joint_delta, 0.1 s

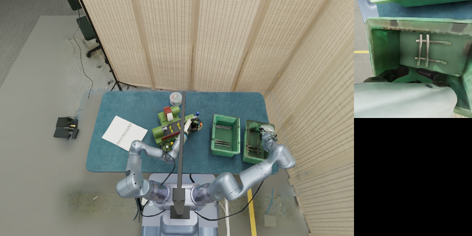R joints 36 -40 14 -87 26 15 -79, 377 -530 176, -33 4 -94, 94 -11 -33, 14, tips 0 106 102, -20 122 130, -26 79 87, -42 75 79, -59 69 78. L joints -67 -112 -31 -90 27 69 -14, 441 -129 235, 16 -99 0, 99 16 0, 22, tips 2 93 115, 21 117 144, 30 69 105, 44 68 91, 58 62 77. Camera -152 -7 1407, 48 3 -88, 3 -100 -2

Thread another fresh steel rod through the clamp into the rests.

R490492507506491496500507t500500500i500500500 L500500500500500500500478t500500500m500500500l500500500
